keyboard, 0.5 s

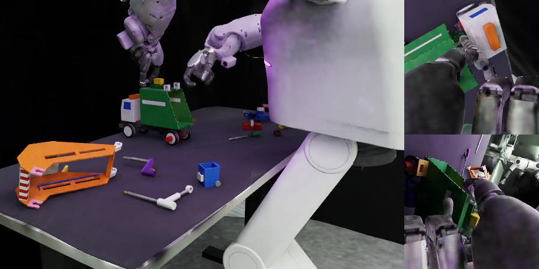R -12 155 1255, 3 54 -84, 76 -56 -33, 25, tips -39 -78 199, -35 -109 197, -18 -75 99, 1 -78 91, 19 -87 80. L -191 156 1220, -46 88 11, 18 -3 98, 16, tips -41 83 194, -40 107 194, -17 75 101, 3 76 93, 21 82 84. Camera 338, 0 26 97, 100 0 0

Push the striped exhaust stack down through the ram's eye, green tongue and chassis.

R> z2 L> f7 x16
